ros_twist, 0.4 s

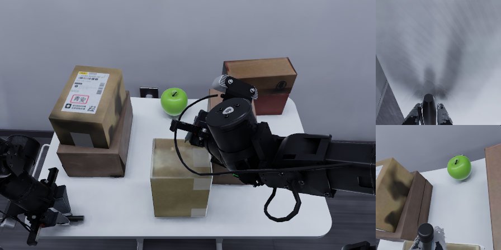R 265 -43 253, 82 34 -46, 9 -87 -48, 8. L 177 250 22, -2 -34 -94, 100 0 -2, 12. Camera -120 -4 698, 65 -3 -76, -2 -100 2

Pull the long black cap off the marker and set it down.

right_twist: {linear: {x: 0.002, y: 0.003, z: 0.001}, angular: {x: -0.03, y: -0.08, z: 0.07}}
right_gripper: {position: 0.000}
left_twist: {linear: {x: -0.002, y: 0.000, z: -0.012}, angular: {x: 0.00, y: 0.00, z: 0.00}}
left_gripper: {position: 0.000}
